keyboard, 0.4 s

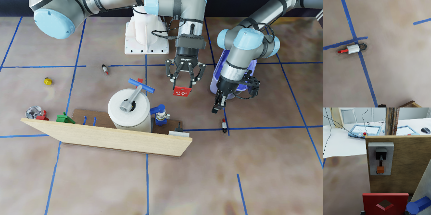R 94 543 330, -8 67 -74, -99 0 11, 55. L 249 666 300, -12 91 -41, -26 -43 -87, 0. Camera 817, 3 91 42, 100 -4 0

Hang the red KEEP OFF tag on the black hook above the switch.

R> a8 f28 s46 k2 x40 L> x1
